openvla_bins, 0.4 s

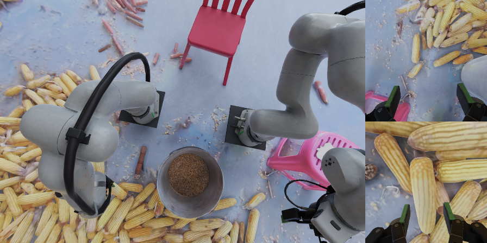R -422 395 976, 17 39 91, -56 79 -24, 58. L 389 347 583, -10 61 78, -98 -20 3, 91. Camera 1145, 0 -20 -98

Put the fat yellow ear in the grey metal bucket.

127 134 153 120 125 129 188 128 128 128 128 128 128 255
